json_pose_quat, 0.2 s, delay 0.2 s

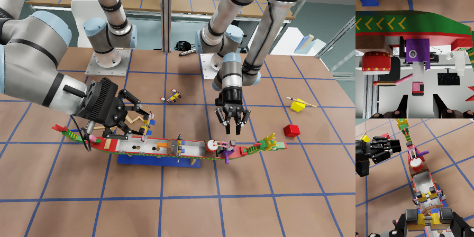R 606 -58 303, 0 72 -69, 93 -25 -26, 56. L 584 264 207, 96 -7 -27, 7 100 -1, 33. Camera 816 17 706, -50 7 -86, 2 100 6
{"right": {"position": [0.606, -0.058, 0.303], "rotation": [0.325, -0.758, -0.520, -0.220], "gripper": 0.056}, "left": {"position": [0.584, 0.264, 0.207], "rotation": [0.603, 0.023, 0.797, -0.025], "gripper": 0.033}}

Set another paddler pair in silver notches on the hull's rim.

{"right": {"position": [0.605, -0.085, 0.210], "rotation": [0.273, -0.685, -0.618, -0.273], "gripper": 0.016}}
